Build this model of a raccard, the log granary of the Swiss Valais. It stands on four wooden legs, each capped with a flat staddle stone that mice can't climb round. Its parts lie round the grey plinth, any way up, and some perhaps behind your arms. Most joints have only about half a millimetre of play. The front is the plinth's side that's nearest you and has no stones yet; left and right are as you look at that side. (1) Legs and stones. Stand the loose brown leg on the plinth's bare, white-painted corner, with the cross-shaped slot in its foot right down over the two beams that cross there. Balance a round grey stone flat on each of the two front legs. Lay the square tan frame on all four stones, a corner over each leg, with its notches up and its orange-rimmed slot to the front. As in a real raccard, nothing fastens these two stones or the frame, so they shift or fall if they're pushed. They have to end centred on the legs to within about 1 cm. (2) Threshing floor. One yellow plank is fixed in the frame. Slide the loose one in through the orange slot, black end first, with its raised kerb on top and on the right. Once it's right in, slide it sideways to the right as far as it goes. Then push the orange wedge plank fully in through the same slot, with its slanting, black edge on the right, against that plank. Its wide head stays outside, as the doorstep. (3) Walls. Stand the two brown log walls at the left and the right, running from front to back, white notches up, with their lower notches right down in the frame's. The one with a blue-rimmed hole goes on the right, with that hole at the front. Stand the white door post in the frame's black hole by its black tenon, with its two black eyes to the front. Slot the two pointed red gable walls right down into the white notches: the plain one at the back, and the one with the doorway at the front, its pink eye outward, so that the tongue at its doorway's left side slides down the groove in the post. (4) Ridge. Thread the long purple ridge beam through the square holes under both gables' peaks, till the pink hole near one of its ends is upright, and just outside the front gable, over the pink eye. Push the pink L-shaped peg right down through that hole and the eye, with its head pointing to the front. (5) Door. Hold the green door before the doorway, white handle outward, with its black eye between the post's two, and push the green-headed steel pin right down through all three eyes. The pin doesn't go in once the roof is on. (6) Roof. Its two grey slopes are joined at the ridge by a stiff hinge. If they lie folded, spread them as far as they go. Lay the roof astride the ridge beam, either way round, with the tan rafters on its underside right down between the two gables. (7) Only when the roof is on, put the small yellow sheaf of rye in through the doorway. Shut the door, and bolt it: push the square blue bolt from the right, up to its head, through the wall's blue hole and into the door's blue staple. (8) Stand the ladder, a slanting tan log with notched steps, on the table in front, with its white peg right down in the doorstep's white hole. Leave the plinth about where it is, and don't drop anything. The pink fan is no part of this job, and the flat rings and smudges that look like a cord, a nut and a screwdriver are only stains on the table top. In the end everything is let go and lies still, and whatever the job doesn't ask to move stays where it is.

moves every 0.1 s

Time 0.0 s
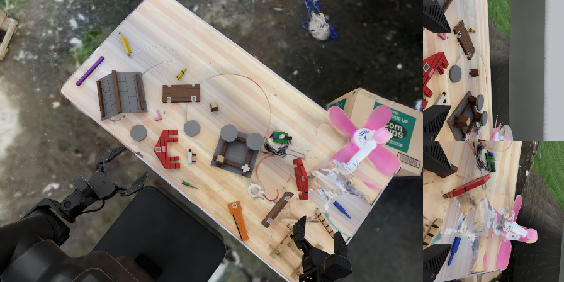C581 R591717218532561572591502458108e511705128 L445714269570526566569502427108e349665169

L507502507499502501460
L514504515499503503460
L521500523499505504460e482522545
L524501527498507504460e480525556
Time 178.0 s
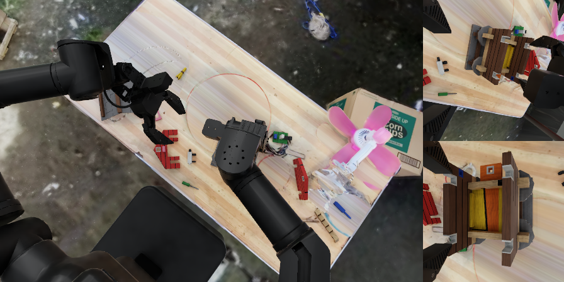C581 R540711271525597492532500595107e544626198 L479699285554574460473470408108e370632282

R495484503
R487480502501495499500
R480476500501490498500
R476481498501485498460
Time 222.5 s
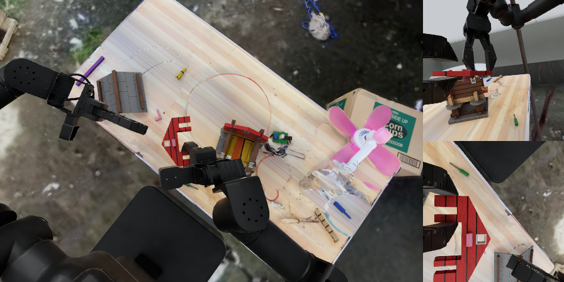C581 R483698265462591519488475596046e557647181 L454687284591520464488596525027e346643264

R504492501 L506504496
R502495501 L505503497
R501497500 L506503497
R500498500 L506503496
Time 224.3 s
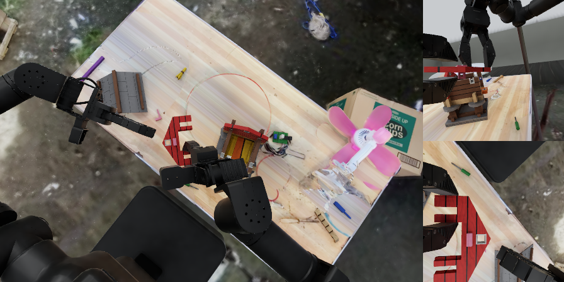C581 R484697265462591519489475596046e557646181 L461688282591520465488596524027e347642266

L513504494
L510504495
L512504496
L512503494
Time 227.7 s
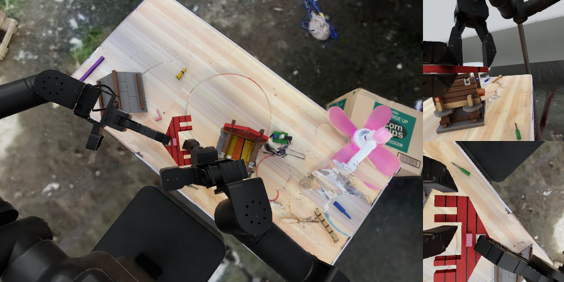C581 R484696265462590520488474596057e557646180 L471691278591521464487596524012e352640270

R503492498
R507483497
R510476496
R510476497
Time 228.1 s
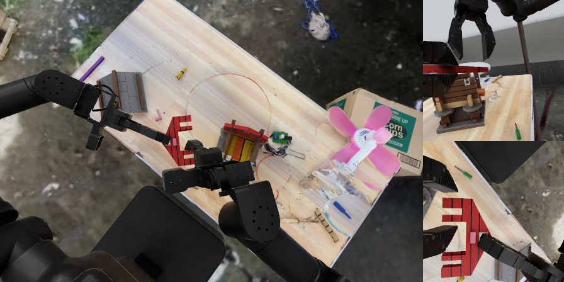C581 R487690264462590520488474596058e559644179 L471691278591521464487596524012e352640270

R508480497
R507482497
R508481497
R506484498
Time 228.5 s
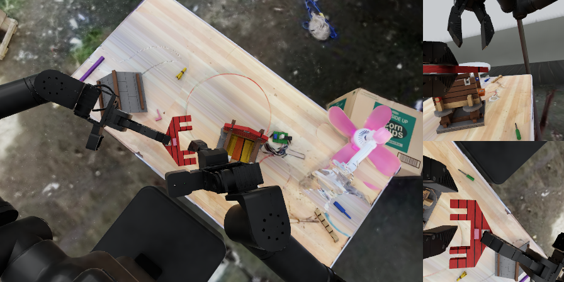C581 R490683262462590520488474596058e560640177 L471691278591521464487596524012e352640270

R505487498
R504490498
R504490499
R502494499
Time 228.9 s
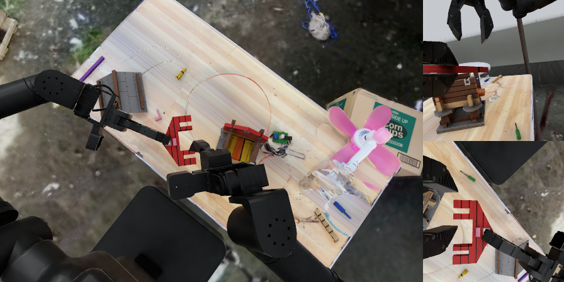C581 R491679262462590520488474596057e561639176 L471691278591521464487596524012e352640270

R501497500
hold
hold
R500498500e500500500
R499497500501500502500e500506498
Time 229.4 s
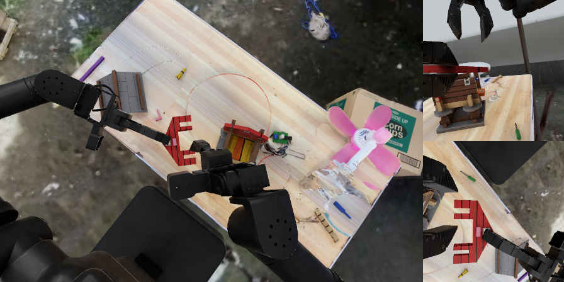C581 R491679261462590520488474596057e561638176 L471691278591521464487596524012e352640270

R498495500503501505500e501515494
R498494499504501507500e502523489
R501492499505502509500e501529485
R506491498506503510500e501534480
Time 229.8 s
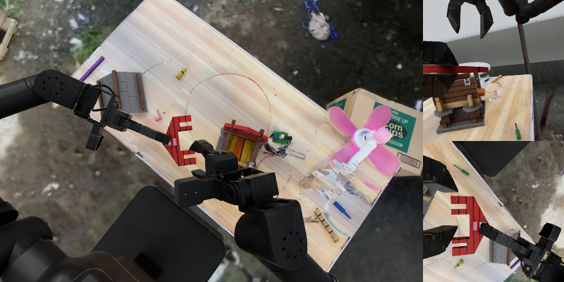C581 R491675262453584527493466594058e561648171 L471691278591521464487596524012e352640270

R512492497507505511500e500537474
R519494496508507511500e498539469
R528496494508509509500e496539465
R535499490507511507500e494536461
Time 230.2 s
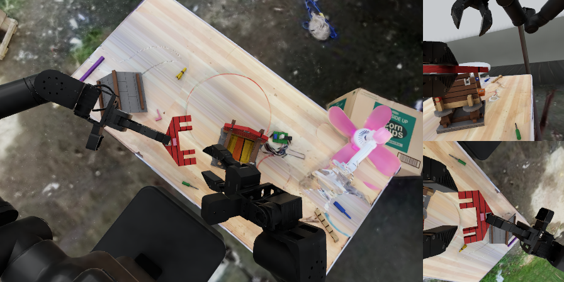C581 R501672260447573542508455589058e561663158 L471691278591521464487596524012e352640270

R540503486506512506500e492533458
R545507482505513504500e490529455
R548511479504514501500e488524453
R549513475503513498500e488518453
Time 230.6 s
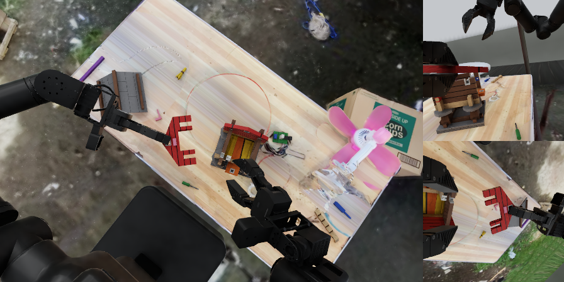C581 R519674253454568557526449582058e557673140 L471691278591521464487596524012e352640270

R547515472501513497500e487513454
R544515470500512496500e488508457
R539514470499511494500e488503460
R534513472498510493500e490500465
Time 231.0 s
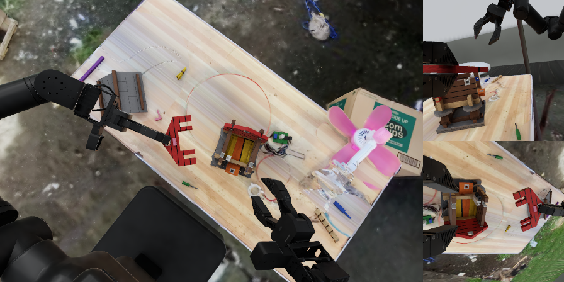C581 R537678242469570564535446576058e553676124 L471691278591521464487596524012e352640270

R527511474498507494500e491498471
R521509478498505495500e492497476
R516507484498504496500e495497483
R509504490499503497500e497498490
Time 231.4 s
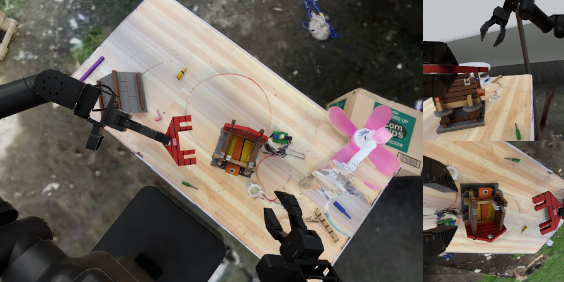C581 R545681234479573564536445575058e550675115 L471691278591521464487596524012e352640270

R503502496e498499496
hold
hold
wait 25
L509498498496497504490
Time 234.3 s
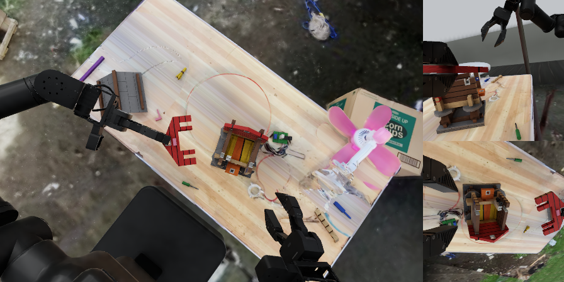C581 R546681234480574564537445575058e550675114 L471691278591522465485596522012e352640270

L518495496492493508490
L521494492491492509490
L521494492490491510490
L521493492489490510490
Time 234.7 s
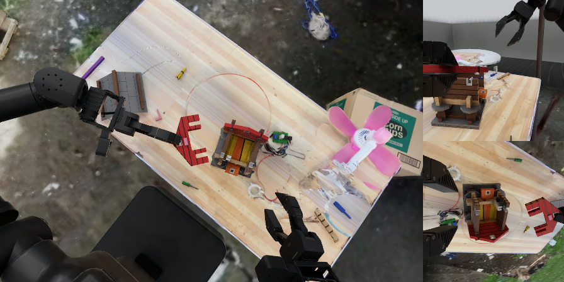C581 R546681234480574564537445575058e550675114 L480689277592531474470595505012e352640271

L520493491489490510490
L517494491489490510490
L517494492490490510490
L517493493490490510490
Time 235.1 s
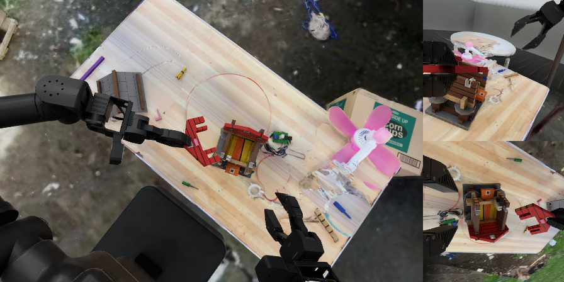C581 R546681234480574564537445575058e550675114 L487687275589541483456588482012e353639271

L517492491490491510490
L517492491490491509490
L517492492490491509490
L516493492490491510490
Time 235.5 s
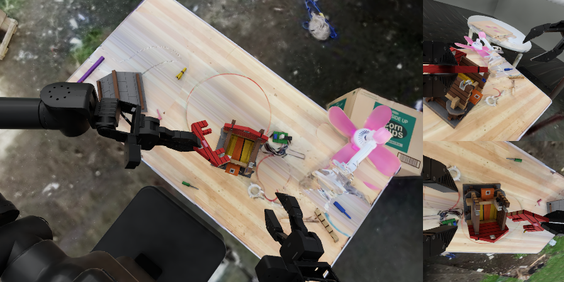C581 R546681234480574564537445575058e550675114 L494685273585552489448576460012e357635275

L516493493490491510490
L516493493490491510490
L516493494491490510490
L516492494491490510490
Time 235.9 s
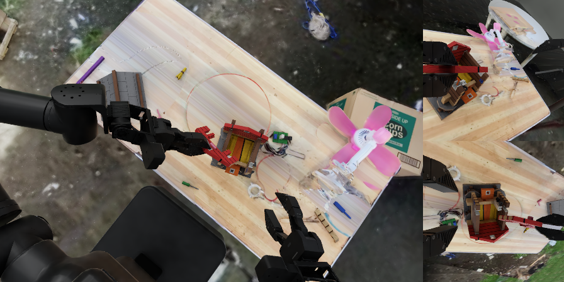C581 R546681234480574564537445575058e550675114 L500684271577564492445558440012e368627281

L516492494491491510490
L518491497491490510490
L518491498490490510490
L519491498491490509490
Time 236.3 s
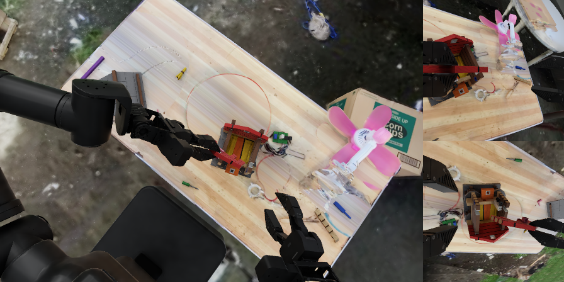C581 R546681234480574564537445575058e550675114 L507682268567574491448538424012e382618285

L519492499491489509490
L520492497490490510490
L521491498490489510490
L523491498491489510490
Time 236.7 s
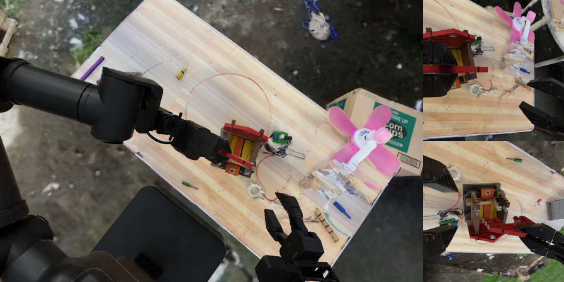C581 R546681234480574564537445575058e550675114 L514680265556582488456517412012e398611285

L523492498491490509490
L516494500495494505490
L510504502496495504490
L508511499495494505490
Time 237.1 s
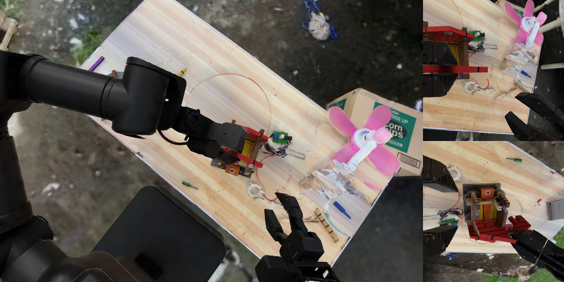C581 R546681234480574564537445575058e550675114 L521679265550585486465505407012e409607284

L507513499495495505490
L504508500497498503490
L501508501
L499508500
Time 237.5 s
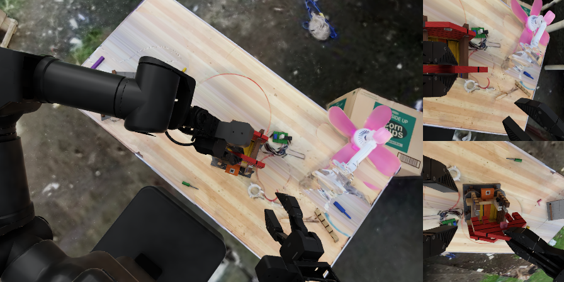C581 R546681234480574564537445575058e550675114 L522682264548586484467501406012e413608284

L499510500
L499509500
L499509500
L499509500
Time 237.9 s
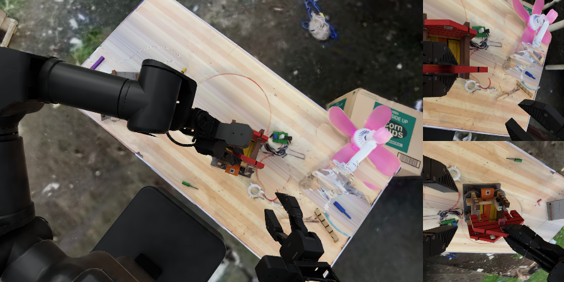C581 R546681234480574564537445575058e550675114 L523685264548586484467501406012e413609284

L498506500
L498503500
hold
hold
L498501501
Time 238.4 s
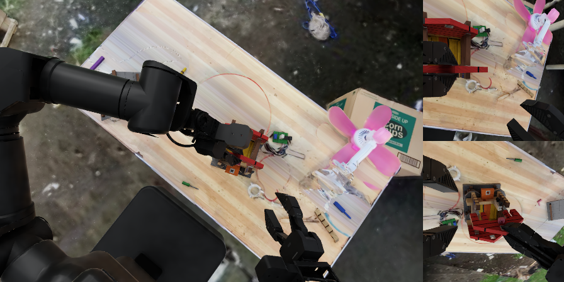C581 R546681234480574564537445575058e550675114 L522686264548586484467501406012e413610284

L498502502500500502490
L499504501
L500505501
L500505500
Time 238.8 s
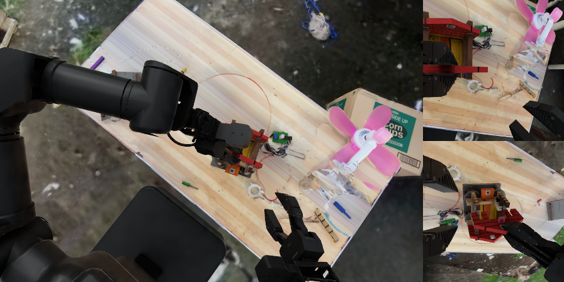C581 R546681234480574564537445575058e550675114 L522687265546587484467500406012e414610284

L500505500
L500504499
L499504499
L499505499
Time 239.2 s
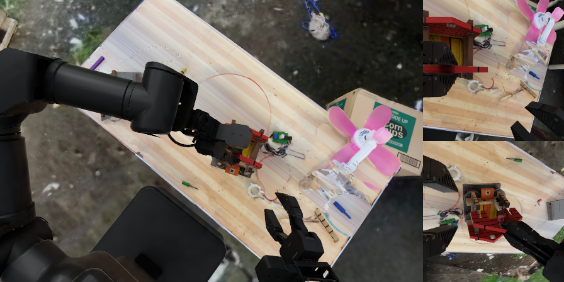C581 R546681234480574564537445575058e550675114 L522689265546587484467500406012e414611285

L499506500
L499506500
L500505500
L500505500
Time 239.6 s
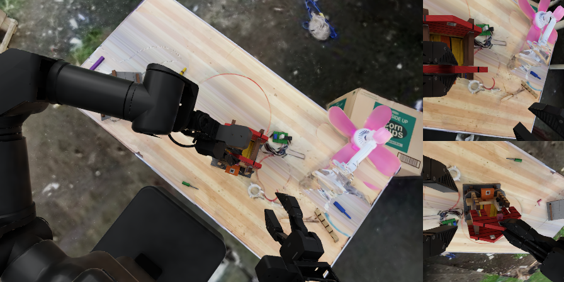C581 R546681234480574564537445575058e550675114 L522691265546587484467500406012e414612285

L500504500
L500505500
L501505499
L500505499
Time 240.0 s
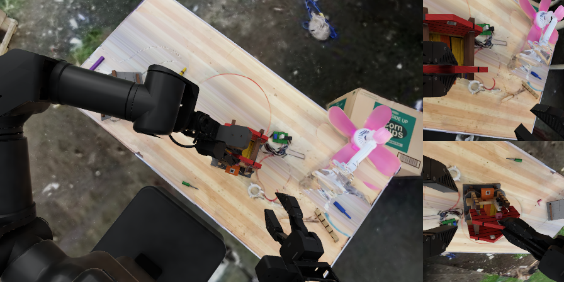C581 R546681234480574564537445575058e550675114 L522692265546587484467500405012e414612285

L500505499
L500505500
L500505500
L500506499
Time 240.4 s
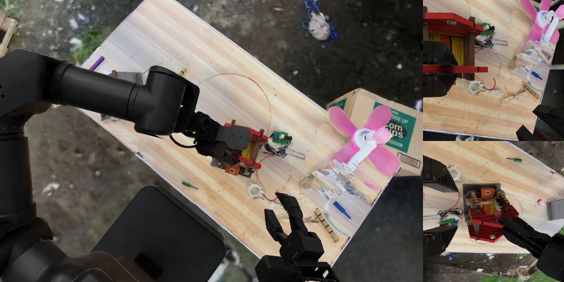C581 R546681234480574564537445575058e550675114 L522694265546587484467500405012e414613285

L500507499
L499508499
L499508499
L499507499
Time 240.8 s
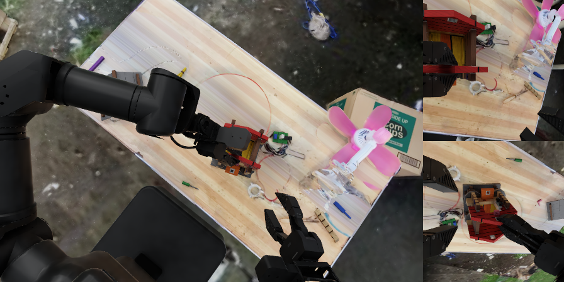C581 R546681234480574564537445575058e550675114 L522696265546587484467500406012e415614286

L500505499
L500504499
L500504500
L499505500
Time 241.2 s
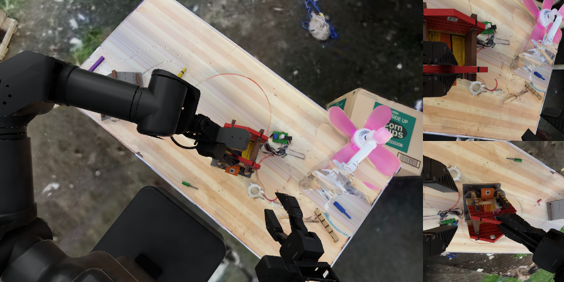C581 R546681234480574564537445575058e550675114 L522697265546587484467500406012e415615286

L499506499
L499509500
L500500500
L500500500
